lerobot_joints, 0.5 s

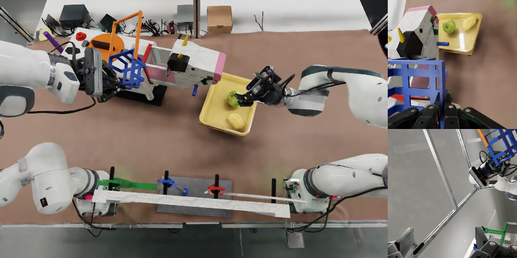R joints 12 -15 12 -161 124 62 -41, 253 -142 514, -18 77 61, -31 55 -78, 84. L joints -67 -64 19 -151 16 128 39, 280 263 481, 31 -50 -81, -94 -1 -35, 4. Camera -85 10 1040, 35 2 -94, 0 -100 -2
{"right_j1.pos": 12.4, "right_j2.pos": -15.0, "right_j3.pos": 12.2, "right_j4.pos": -160.6, "right_j5.pos": 124.3, "right_j6.pos": 62.0, "right_j7.pos": -41.0, "right_grip.pos": 100, "left_j1.pos": -67.1, "left_j2.pos": -63.6, "left_j3.pos": 18.6, "left_j4.pos": -150.8, "left_j5.pos": 16.2, "left_j6.pos": 128.2, "left_j7.pos": 38.6, "left_grip.pos": 5}

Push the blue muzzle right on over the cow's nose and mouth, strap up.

{"right_j1.pos": 12.4, "right_j2.pos": -15.0, "right_j3.pos": 12.2, "right_j4.pos": -160.6, "right_j5.pos": 124.3, "right_j6.pos": 62.0, "right_j7.pos": -41.0, "right_grip.pos": 100, "left_j1.pos": -71.1, "left_j2.pos": -59.4, "left_j3.pos": 20.0, "left_j4.pos": -147.7, "left_j5.pos": 15.9, "left_j6.pos": 131.1, "left_j7.pos": 42.9, "left_grip.pos": 0}
